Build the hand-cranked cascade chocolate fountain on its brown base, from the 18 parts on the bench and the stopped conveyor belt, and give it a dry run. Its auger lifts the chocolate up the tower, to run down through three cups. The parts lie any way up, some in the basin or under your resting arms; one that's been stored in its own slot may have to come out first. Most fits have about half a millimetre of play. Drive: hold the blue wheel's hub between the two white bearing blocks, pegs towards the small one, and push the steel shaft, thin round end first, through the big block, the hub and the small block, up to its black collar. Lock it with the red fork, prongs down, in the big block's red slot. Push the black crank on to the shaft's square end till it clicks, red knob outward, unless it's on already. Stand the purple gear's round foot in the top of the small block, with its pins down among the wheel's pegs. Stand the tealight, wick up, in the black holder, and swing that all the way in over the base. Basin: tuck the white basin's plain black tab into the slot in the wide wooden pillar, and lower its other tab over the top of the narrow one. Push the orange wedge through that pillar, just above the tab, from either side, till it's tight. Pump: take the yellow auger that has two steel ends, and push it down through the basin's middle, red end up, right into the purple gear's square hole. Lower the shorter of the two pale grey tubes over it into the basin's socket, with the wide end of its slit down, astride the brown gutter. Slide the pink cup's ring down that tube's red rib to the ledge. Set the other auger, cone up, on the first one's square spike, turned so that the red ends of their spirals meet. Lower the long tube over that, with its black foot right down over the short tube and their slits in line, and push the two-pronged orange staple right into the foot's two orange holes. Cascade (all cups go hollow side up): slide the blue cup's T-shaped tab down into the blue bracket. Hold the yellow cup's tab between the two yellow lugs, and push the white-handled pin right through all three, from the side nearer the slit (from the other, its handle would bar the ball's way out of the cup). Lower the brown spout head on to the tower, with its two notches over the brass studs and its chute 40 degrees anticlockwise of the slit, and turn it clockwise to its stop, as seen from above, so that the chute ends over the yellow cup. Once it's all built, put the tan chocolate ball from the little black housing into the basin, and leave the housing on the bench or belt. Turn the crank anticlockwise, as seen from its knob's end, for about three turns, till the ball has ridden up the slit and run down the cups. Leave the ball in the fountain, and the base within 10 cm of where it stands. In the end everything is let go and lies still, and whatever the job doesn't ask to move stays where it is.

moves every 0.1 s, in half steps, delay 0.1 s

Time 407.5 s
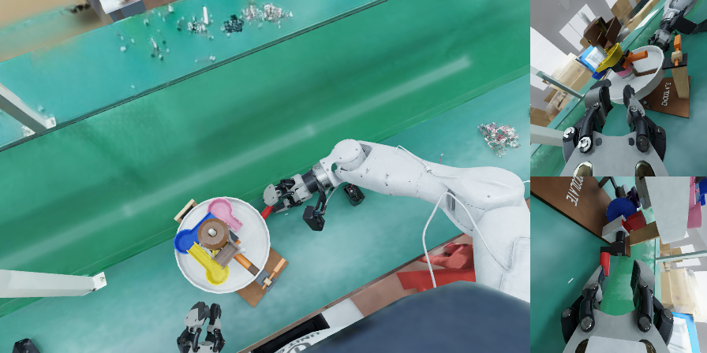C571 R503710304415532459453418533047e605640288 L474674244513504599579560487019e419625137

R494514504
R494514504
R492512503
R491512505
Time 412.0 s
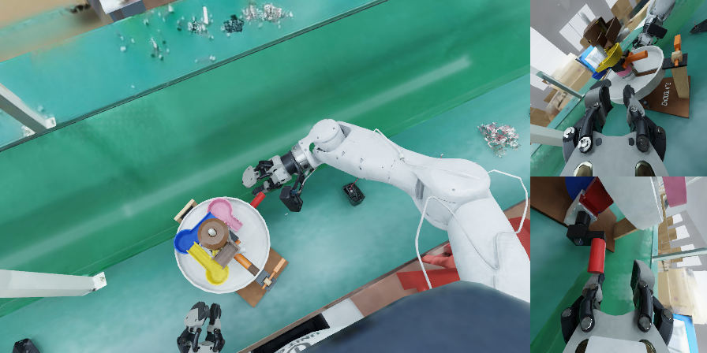C571 R490702314415532459453418533047e593639292 L474674244513504599579560487019e419625137

R519480486
R522488483
R523494482
R526500479
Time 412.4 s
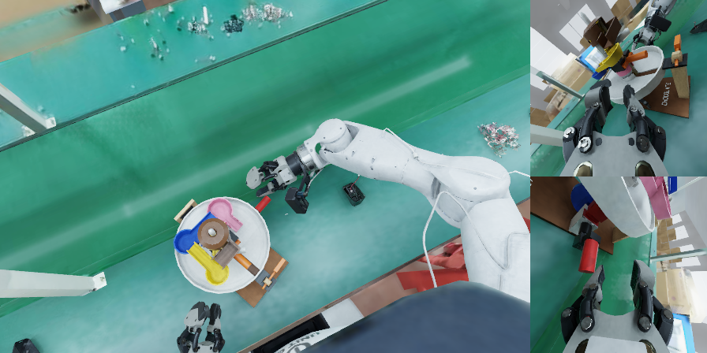C571 R493699312415532459453418533047e599637292 L474674244513504599579560487019e419625137

R527506477
R527510477
R527512477
R527514477
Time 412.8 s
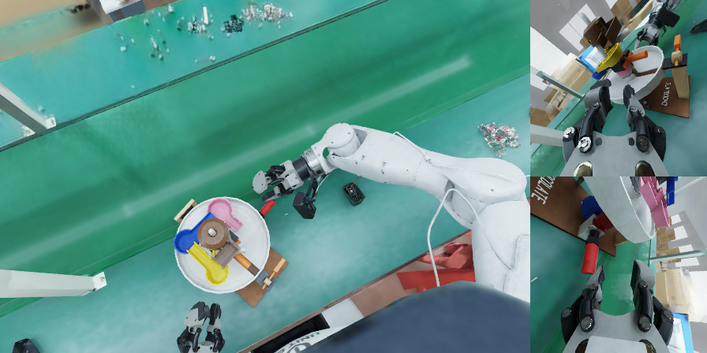C571 R498699308415532459454418533047e605636291 L474674244513504599579560487019e419625137

R528512475
R528512475
R528512475
R526518479
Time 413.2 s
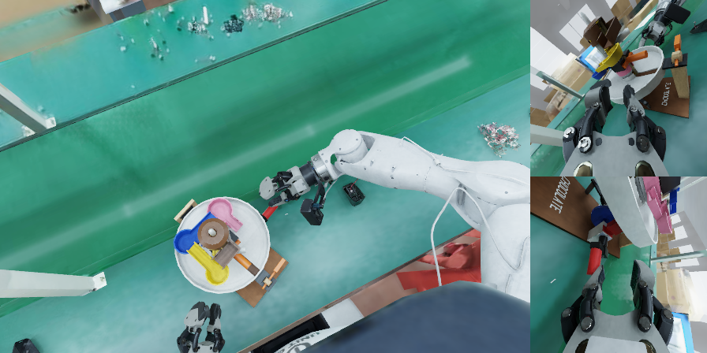C571 R502699305415532459454418533047e609636289 L474674244513504599579560487019e419625137

R524524480
R518532484
R514536488
R507538494
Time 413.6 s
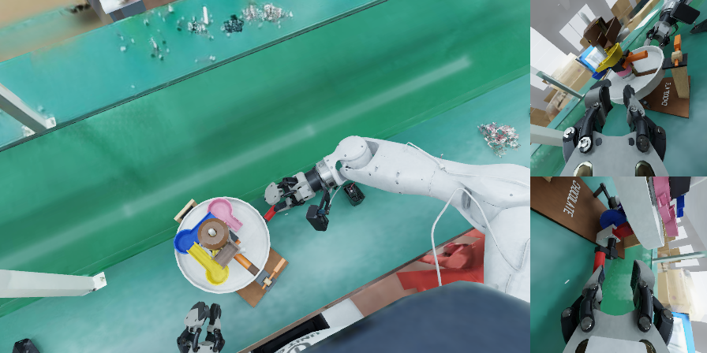C571 R505703302415532459454418533047e611637288 L474674244513504599579560487019e419625137

R502536496
R498536499
R495534502
R491532505
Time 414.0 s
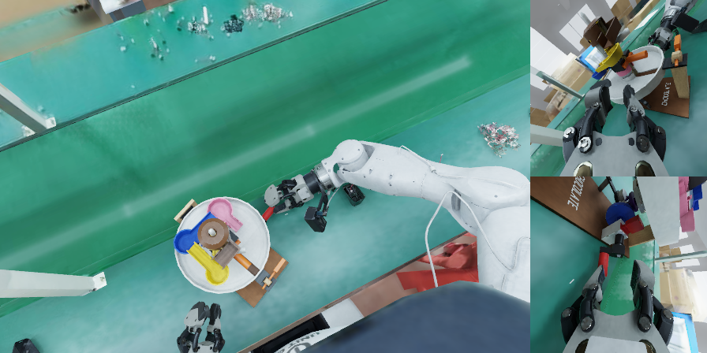C571 R504709303415532459453418533047e607639288 L474674244513504599579560487019e419625137

R488528508
R486524512
R484520513
R483516515
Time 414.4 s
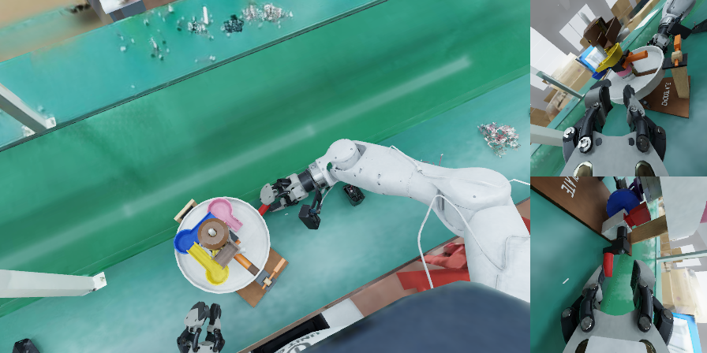C571 R501713305415532459453418533047e601642289 L474674244513504599579560487019e419625137

R480510516
R480506517
R479504519
R479504519
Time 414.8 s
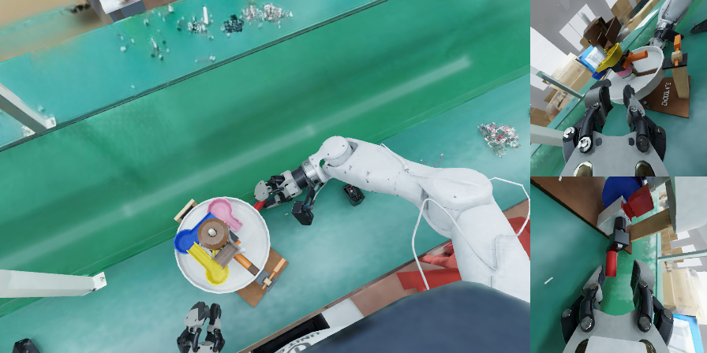C571 R497715309415532458453418533047e593644289 L474674244513504599579560487019e419625137

R478502521
R479498519
R479494519
R482486516
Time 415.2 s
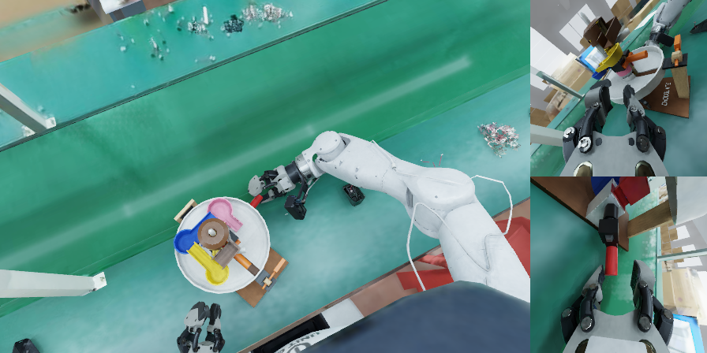C571 R493715312415532458453418533047e588645290 L474674244513504599579560487019e419625137

R483480515
R488476512
R492474508
R498470504e523494503
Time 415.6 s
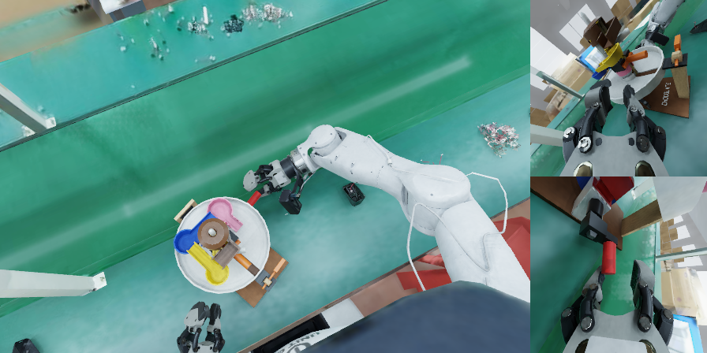C571 R489710315415533458453418533047e586643291 L474674244513504599579560487019e419625137

R502470501
R503470499
R507474494
R510472491
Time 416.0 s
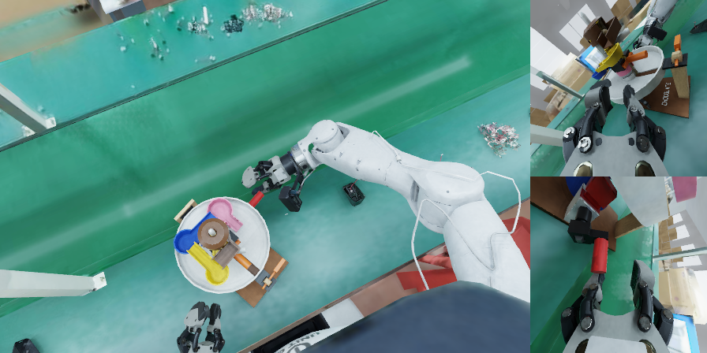C571 R490705315415533459453418533047e590642291 L474674244513504599579560487019e419625137

R513474490
R518480488
R521484485
R525492482
